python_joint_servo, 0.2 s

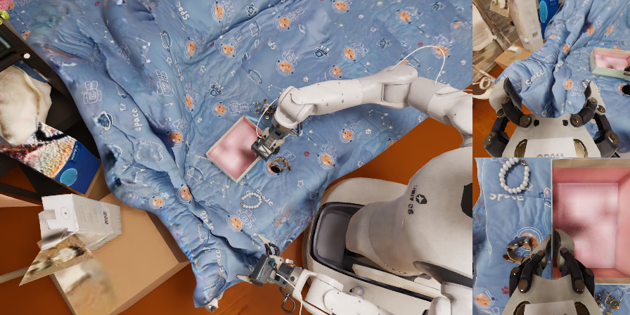R joints -51 -54 38 -76 -41 -37 47, 503 -98 42, 25 61 -75, 92 -40 -3, 2. L joints 113 -80 -88 -122 79 -3 -26, 450 239 184, 95 -14 -29, -15 -99 0, 126. Camera 473 236 1236, 9 -24 -97, -94 -33 0
right.servo_j([-0.883, -0.947, 0.668, -1.327, -0.722, -0.646, 0.815])
right.gripper.move(0.002)
left.servo_j([1.970, -1.397, -1.540, -2.133, 1.383, -0.046, -0.460])
left.gripper.move(0.126)

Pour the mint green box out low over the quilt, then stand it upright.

right.servo_j([-0.884, -0.949, 0.666, -1.318, -0.728, -0.651, 0.806])
right.gripper.move(0.034)
